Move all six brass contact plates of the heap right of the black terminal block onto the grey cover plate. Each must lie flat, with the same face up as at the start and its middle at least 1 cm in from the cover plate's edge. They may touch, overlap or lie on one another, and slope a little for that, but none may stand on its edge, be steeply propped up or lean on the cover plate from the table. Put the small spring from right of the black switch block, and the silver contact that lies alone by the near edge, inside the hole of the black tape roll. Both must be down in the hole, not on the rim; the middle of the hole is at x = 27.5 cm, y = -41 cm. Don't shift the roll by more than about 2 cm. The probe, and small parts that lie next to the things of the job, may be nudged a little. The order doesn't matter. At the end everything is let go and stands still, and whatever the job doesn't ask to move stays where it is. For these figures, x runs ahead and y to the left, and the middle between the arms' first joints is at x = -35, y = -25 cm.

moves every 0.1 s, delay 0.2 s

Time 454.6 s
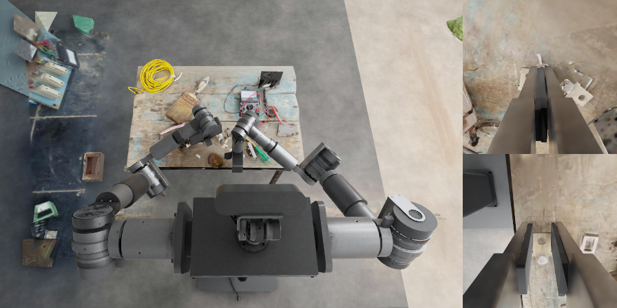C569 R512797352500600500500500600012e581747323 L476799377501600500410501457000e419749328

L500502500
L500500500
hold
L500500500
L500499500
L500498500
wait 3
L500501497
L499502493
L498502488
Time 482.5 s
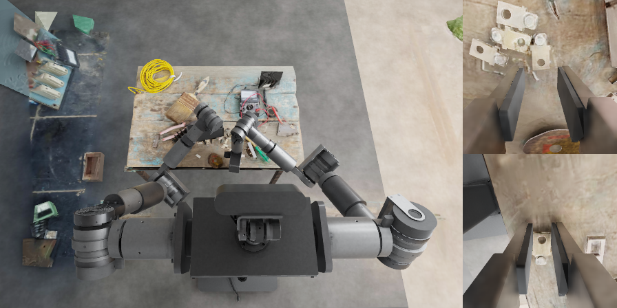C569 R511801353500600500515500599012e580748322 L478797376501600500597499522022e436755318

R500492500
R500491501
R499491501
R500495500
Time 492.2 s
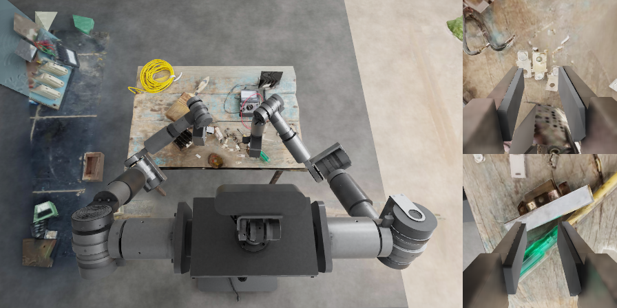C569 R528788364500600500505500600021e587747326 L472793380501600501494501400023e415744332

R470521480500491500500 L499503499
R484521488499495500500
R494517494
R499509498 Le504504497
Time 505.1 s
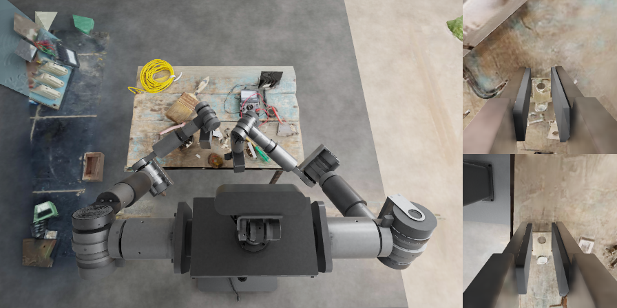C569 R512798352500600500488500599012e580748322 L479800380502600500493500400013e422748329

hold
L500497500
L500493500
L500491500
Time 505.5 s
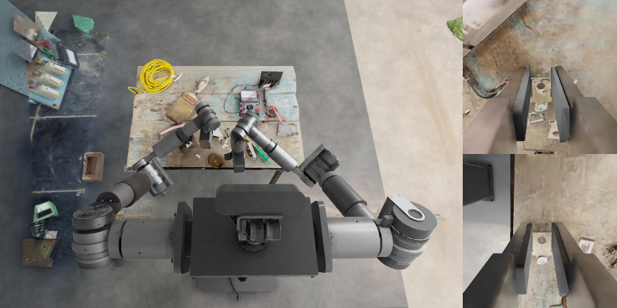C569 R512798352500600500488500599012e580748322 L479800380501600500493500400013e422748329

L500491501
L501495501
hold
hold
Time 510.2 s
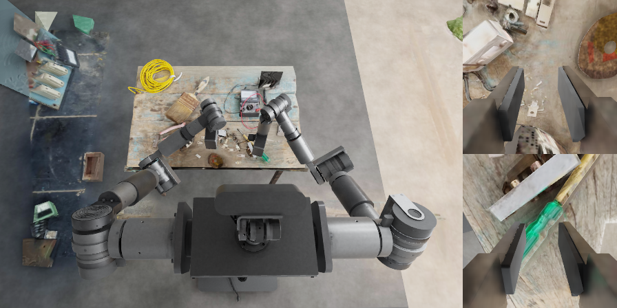C569 R534788365500600500522500597022e590750324 L483786375501600499494500400022e427745331

R466521477500491500500 L476527516
R481521486500495500500e496503495 L487525507
R493518493e504502500 L494518502
R501510500 L498509500
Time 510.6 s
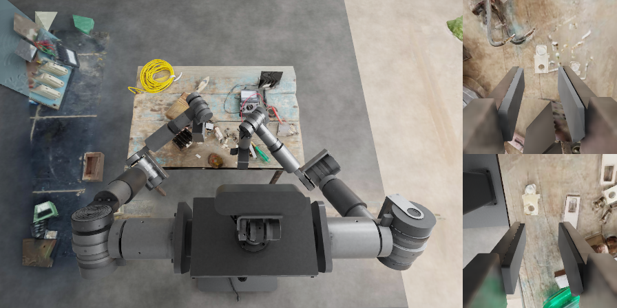C569 R517793353500600500505500600022e580750319 L471793385501600501497501400022e416743333

R502503500 L499502499
hold
hold
hold
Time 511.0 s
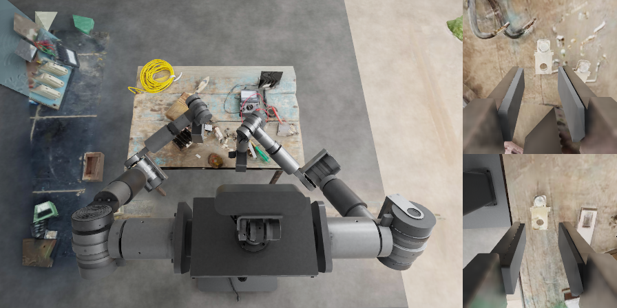C569 R516797352500600501504499600022e581751319 L470796385501600500497500400022e415744332

R500501500500501500500
R500502499499502500500
R500502499499502500500
R500503499500503500500
R500503499
R500503499500502500500e505498506
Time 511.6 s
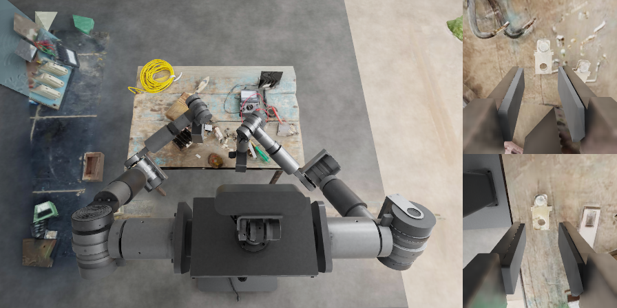C569 R516797352500600500507500600022e581751319 L470796385501600500497500400022e415744332

R500502500e506497507
R502502503
R500503501
R500503500
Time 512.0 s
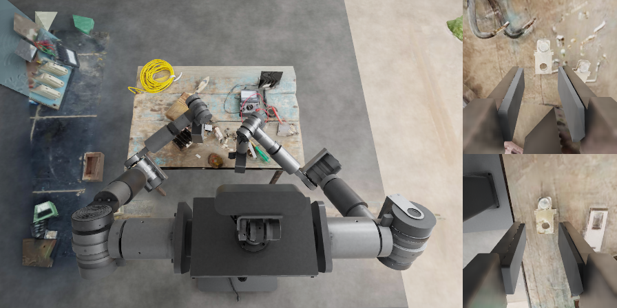C569 R516798352500600500509500600022e582751320 L470796385501600500497500400022e415744332

R500503500
R500503500
R501502500e504498505
R500502500e505497506
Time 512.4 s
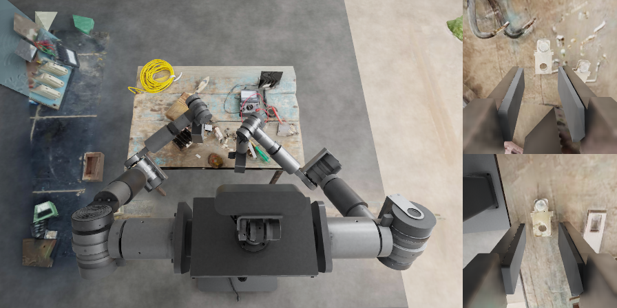C569 R516799352500600500509500600022e582751320 L470796385501600500497500400022e415744332

R501502502
R501502501
R501502500
R500502500
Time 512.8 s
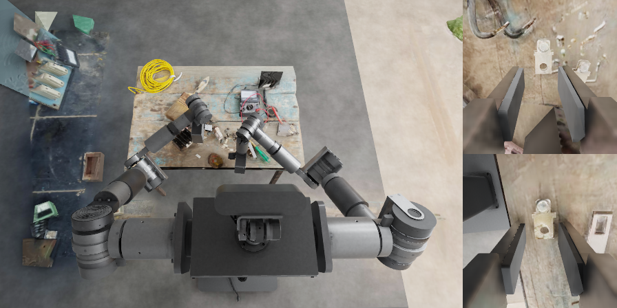C569 R516800352500600500509500600022e584750321 L470796385501600500497500400022e415744332

R500502500
R500500500
R500500500
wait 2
R500501500500500500495
R500502500500500500495
R500502500500500500495
R500501500500500500495
R500501500500500500495
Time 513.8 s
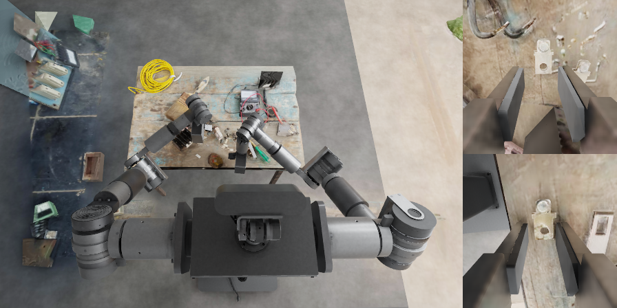C569 R516801352500600500509500600017e584751321 L470796385501600500497500400022e415744332

R501500500500500500495
R501500500500501500495
R501500501500501500495
R500500500500500500495
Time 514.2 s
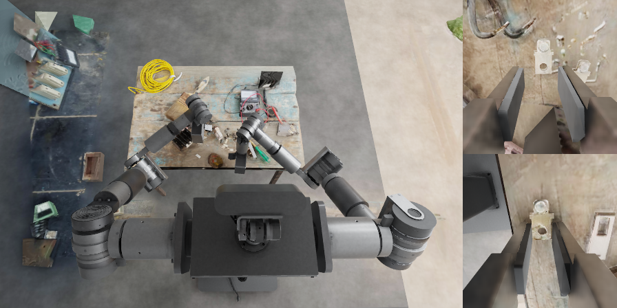C569 R516801351500600500509500600013e584751321 L470796385501600500497500400022e415744332

R500497500500500500508
R500493500
R500491500
R500491501
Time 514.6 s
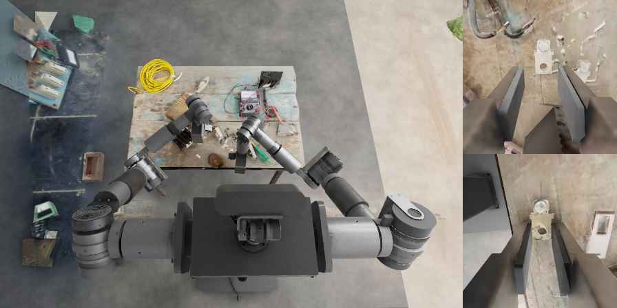C569 R516800351500600500509500600013e584751321 L470796385501600500497500400022e415744332

R500495501
hold
hold
hold
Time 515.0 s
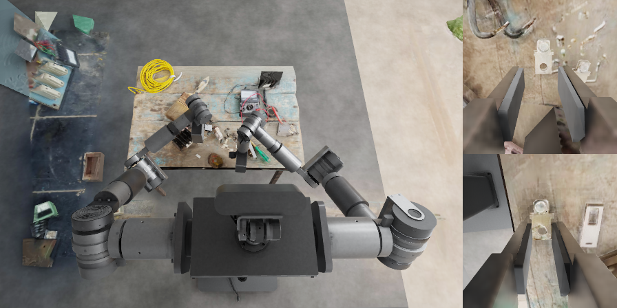C569 R517798352500600500509500600013e584750322 L470796385501600500497500400022e415744332

L500501500
L500502500
L500503500
L501503500
L501502500
L500502500
L500502500
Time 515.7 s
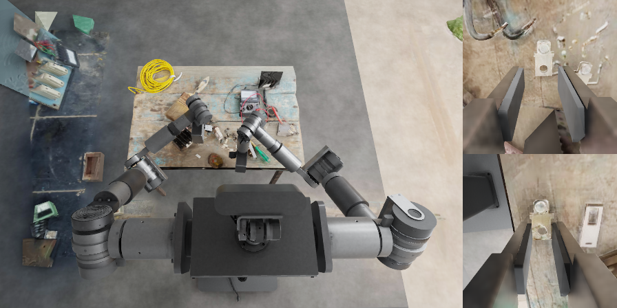C569 R517798352500600500509500600013e584750322 L470797385501600500497500400022e415745332

L500502500
L500502500
L500503500
L500503500
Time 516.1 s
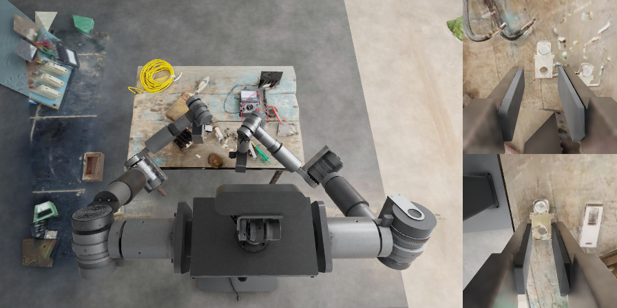C569 R517798352500600500509500600013e584750322 L470798385501600500497500400022e415745331

L500503500
L500503500
hold
hold
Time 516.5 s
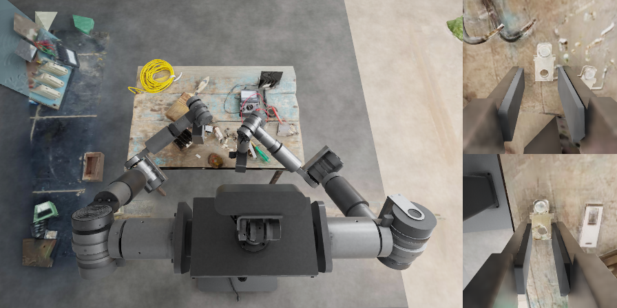C569 R517798352500600500509500600013e584750322 L470799385501600500497500400022e415745331

L500502500
L500503500
L500502500
L500502500
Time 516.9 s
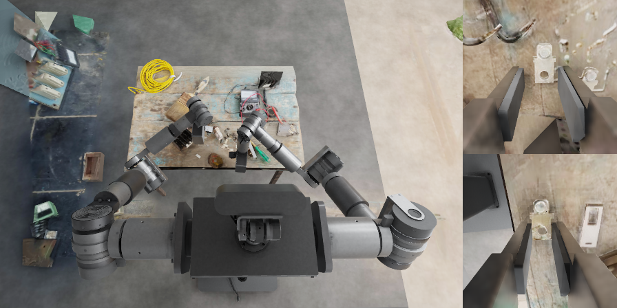C569 R517798352500600500509500600013e584750322 L470800385501600500497500400022e415745331

L500502500
L500500500
hold
L500500499
L500499499
hold
L500500500500500500495
L500501500500500500495
L500501500500500500495
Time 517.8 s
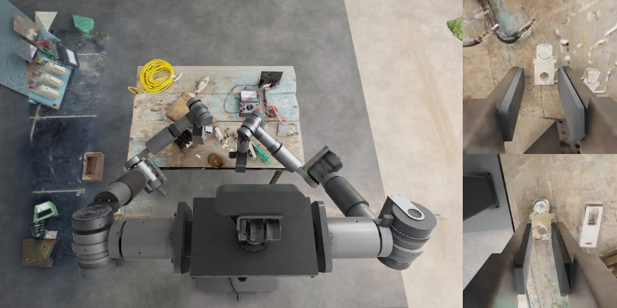C569 R517798352500600500509500600013e584750322 L470800385501600500497500400021e415746331

L500501500500500500495
L500500500500500500495
L500500500500500500495
L500500500500500500495
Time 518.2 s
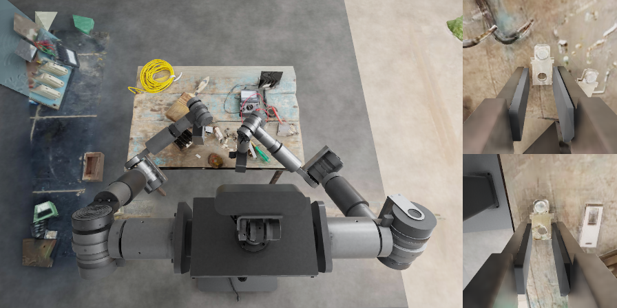C569 R517798352500600500509500600013e584750322 L470800385501600500497500400014e415746331

L500499499500500500495
hold
L500496500500500500508
L500493500
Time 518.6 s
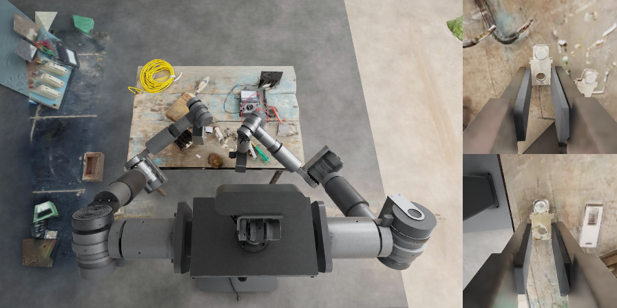C569 R517798352500600500509500600013e584750322 L470800385501600500497500400012e415746331

L500491501
L500491501
L501495501
L501498501
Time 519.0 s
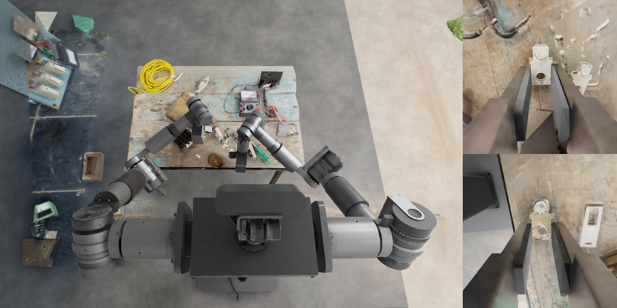C569 R517798352500600500509500600013e584750322 L470798384500600500497500400012e415745331

hold
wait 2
R501493501 L502493498
R503486502 L504486496
R511476510501504500500 L518480487
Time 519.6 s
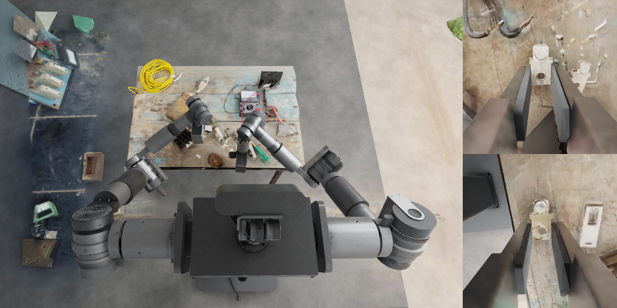C569 R517797352500600500509500600013e584749322 L470797384500600500497500400012e416745332

R520468516501506500500 L531477477
R535478528501510500500 L544486468
R547492537500513500500 L552496462
R553499539500514500500 L554500458
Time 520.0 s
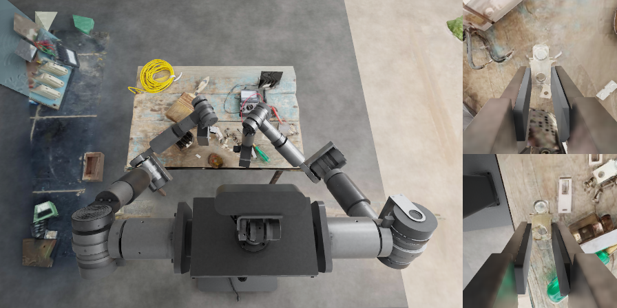C569 R523787356500600500516500599013e587747326 L479789377500600500498500400012e423745332

R554500540500515500500 L554500457
R554501540500515499500 L550503461
R555501539500515499500 L546506464
R555500539500515500500 L529518476
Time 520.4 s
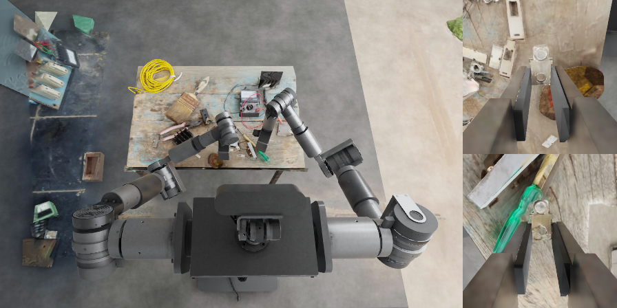C569 R544786373500600500536500593013e600746331 L500788361500600500498500400013e438748326

R555500539500515500500e522496505 L515529488
R550503535500514500500e516496503 L504525495
R542506530500512500500 L500516497
R527518519500507500500 L499508499500500500514e503506492
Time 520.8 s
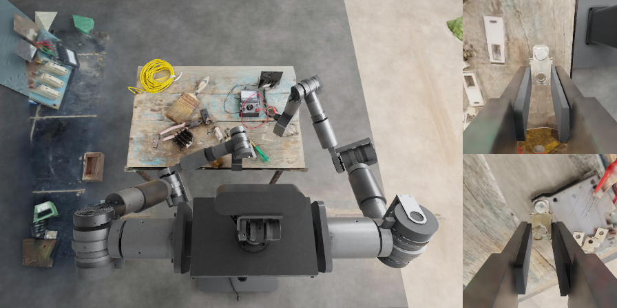C569 R567786390500600500556500583013e611744334 L512796353501600500497500400013e445751321

R512529508500503500500 L499503499500500500509e504505492
R505526501 L501501498
R502518498
R500509499499500500514e495505495
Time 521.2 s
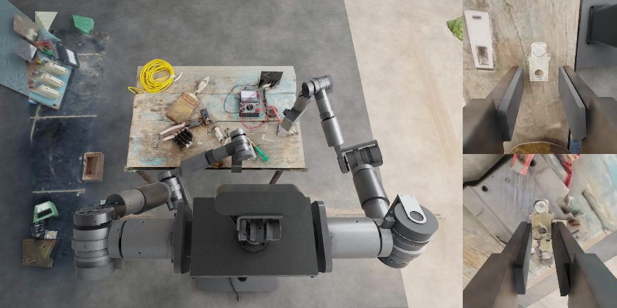C569 R576794397500600501563499577013e615744334 L511800352501600500497500400022e445753319

R500502499499500500508e494503497
R498500499
hold
hold
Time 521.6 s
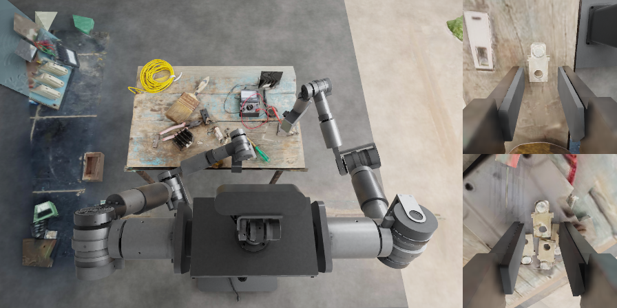C569 R577798397500600500563500577022e614746332 L511800352501600500497500400022e445753319

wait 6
R498492498 L499492501
R495484497500499500500 L497485501
R481478489501494500500 L491472506500501500500
R468473481501491500500 L485461511
R454484472501487500500 L469471521500503499500
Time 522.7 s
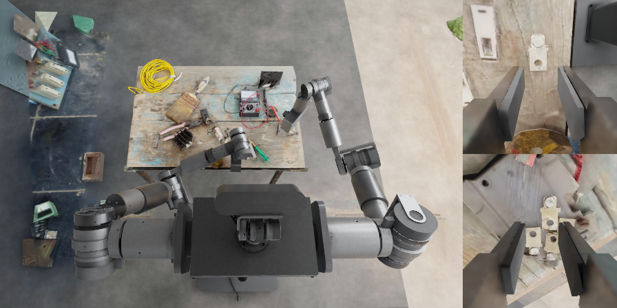C569 R575794395501600499562500579022e613745333 L510795353500600500497500400022e445752320

R444496465501484500500 L455486529500505499500
R441500461500483500500e462510485 L444496534501505501500
R441500462500483501500e460507485 L440499535501505501500
R439500460499483501500 L440501535500504501500
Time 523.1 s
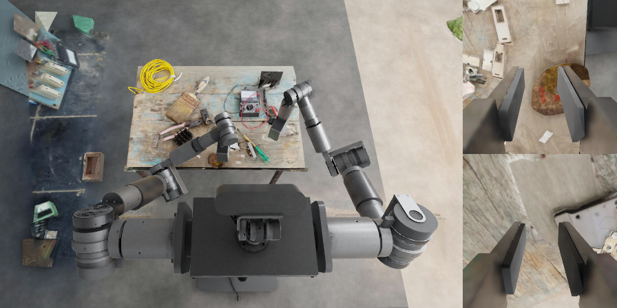C569 R555788383501600501545499589022e603746331 L495786361501600499490499401022e436748326

R440500460499483500500 L441502534500504501500
R440500461500483500500 L455515525501503500500
R441500461500483501500 L468528517
R451509468500487501500 L482526507
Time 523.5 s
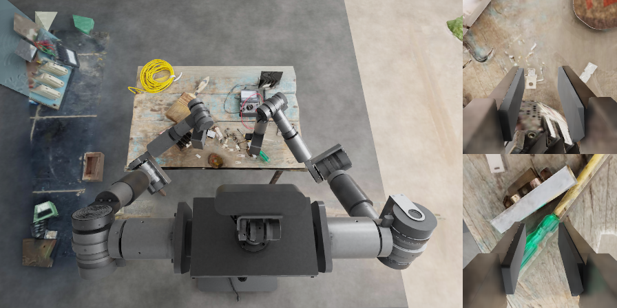C569 R531788366501600500521500598022e587748325 L472787375501600500481500402022e418747330

R461519474500490500500 L492520502
R479521484500495499500 L497511500
R492519493e502503498 L498503499
R498511497e505501503
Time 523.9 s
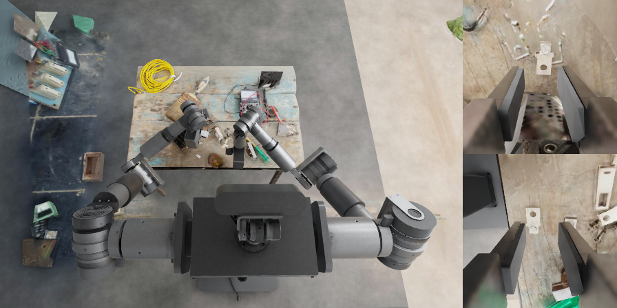C569 R512793354500600501503499600022e576748319 L466795378501600500481501402022e411748328

R502503500
hold
hold
hold
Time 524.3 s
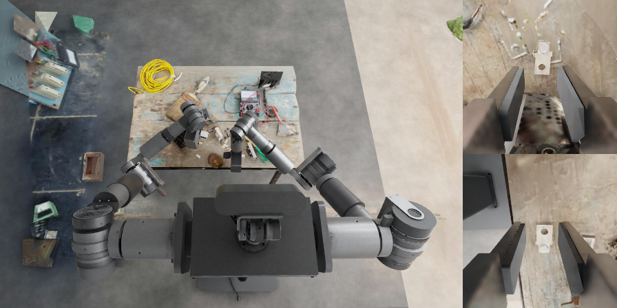C569 R511797352501600500503500600022e577749319 L466796378501600500481500402022e411748328

R500501501
R501502501
R501502501499501501500
R501503501
R501503501
R501503500e505498506
Re505497507
R502501503
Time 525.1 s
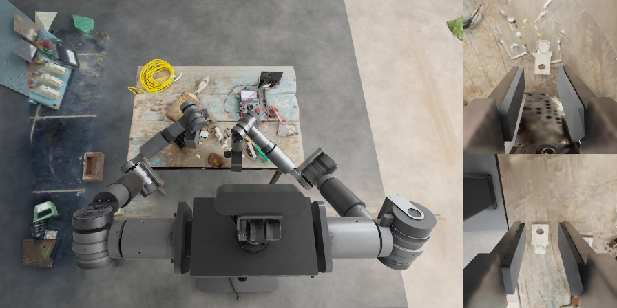C569 R511798352500600500503500600022e577749319 L466796378501600500481500402022e411748328

R500502502
R500503500
R500503500
R500503500
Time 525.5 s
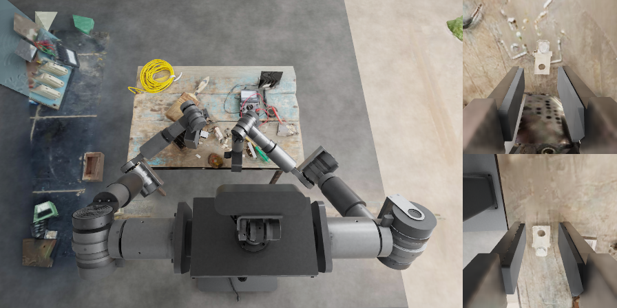C569 R511799353500600500504500600022e579748320 L466796378501600500481500402022e411748328

R500503500
R500502500
R500502500e504498505
R500502500e504497506
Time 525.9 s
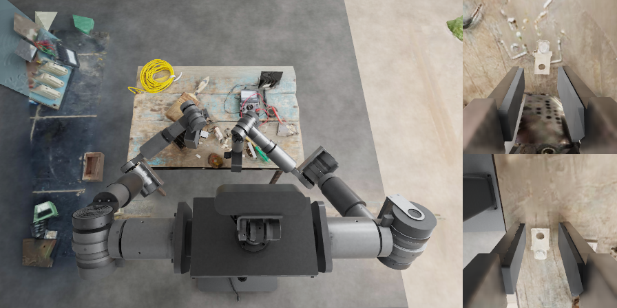C569 R511800353500600500504500600022e579749320 L466796378501600500481500402022e411748328

R502502502
R501502501
R500500500
hold
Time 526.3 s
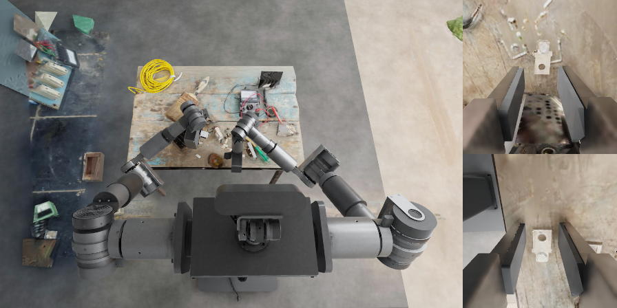C569 R511801353500600500503500600022e580748321 L466796378501600500481500402022e411748328

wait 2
R500501500500500500495
R500502500500500500495
R500502500500500500495
R500501500500500500495
R500500500500500500495
R500500500500500500495
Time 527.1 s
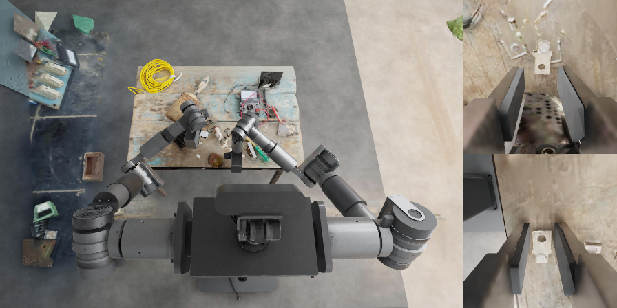C569 R511801353499600500503500600015e580748322 L466796378501600500481500402022e411748328

R500500500500500500495
hold
hold
hold
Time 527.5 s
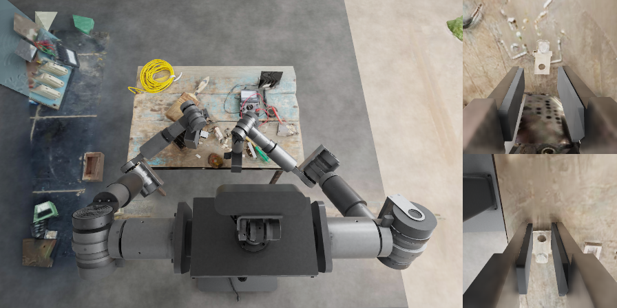C569 R511801353499600500503500600012e580748322 L466796378501600500481500402022e411748328

R501496500500500500508
R501492500
R500491500
R499492501
R499495501
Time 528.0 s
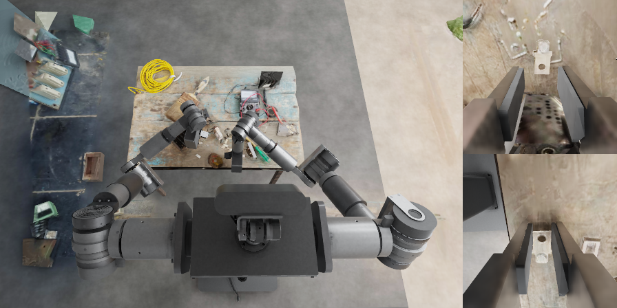C569 R512799353500600500503500600012e580748322 L466796378501600500481500402022e411748328

hold
hold
hold
L500501500500502501500
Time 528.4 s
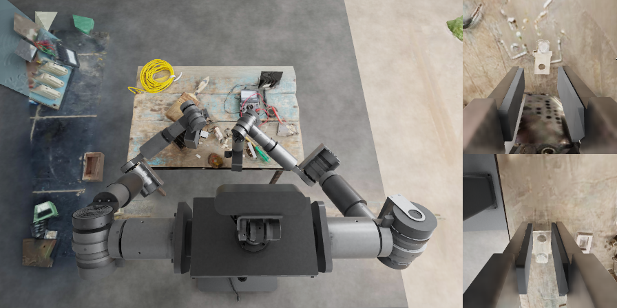C569 R512798353500600500504500600012e580747322 L466796378501600500481500402022e411748328

L500502500
L500502500500502500500
L500503500500503500500
L499503500500503500500
L499503500500503500500
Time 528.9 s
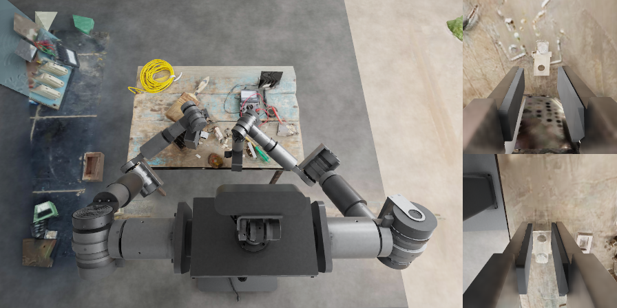C569 R512798353500600500504500600012e580747322 L466797378501600500478500402022e411748328

L499503500500503500500
hold
L499502499
L500502500
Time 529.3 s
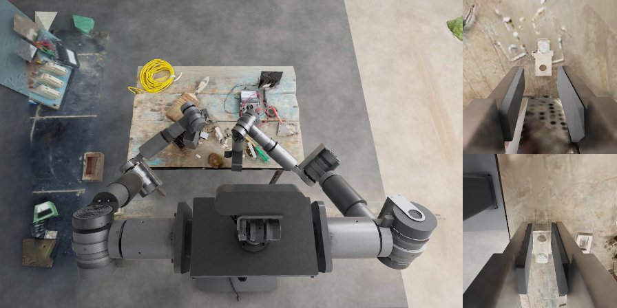C569 R512798353500600500504500600012e580747322 L466797378501600501475501403022e410748328

L500503500e505503497
L500503500e505504497
L502503499
L501502499
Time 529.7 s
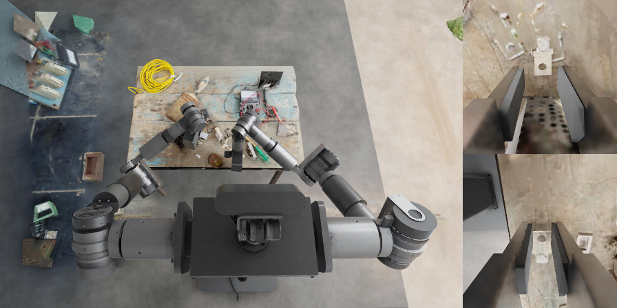C569 R512798353500600500504500600012e580747322 L465799378501600501474501403022e410749327

L500502499
L500502500
L500502500
L500502500
